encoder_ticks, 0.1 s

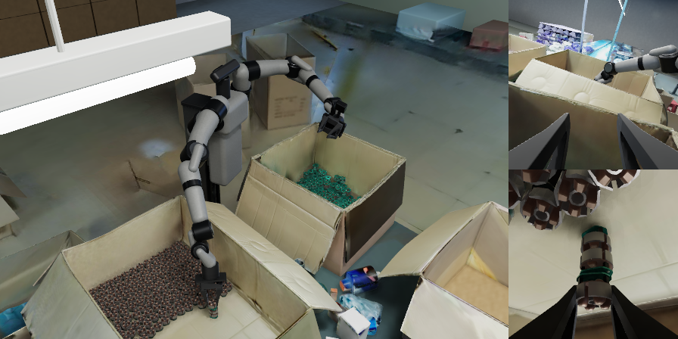R joints -50 69 -67 -43 -59 -32 -12, 379 -677 872, 25 -37 -90, 83 56 0, 27. L joints -78 54 -76 -95 95 -5 -64, 485 -3 1205, -8 -100 5, -96 9 26, 39. Torso joints 640. Base. Camera 958 -1471 2072, -39 73 -56, 88 47 0
1481,2837,1281,1559,1381,1685,1910,27,1160,2658,1180,967,3131,1990,1316,39,640,0,0,2048

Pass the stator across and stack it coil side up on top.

1482,2835,1281,1560,1381,1687,1910,48,1160,2658,1180,967,3131,1990,1316,40,640,0,0,2048
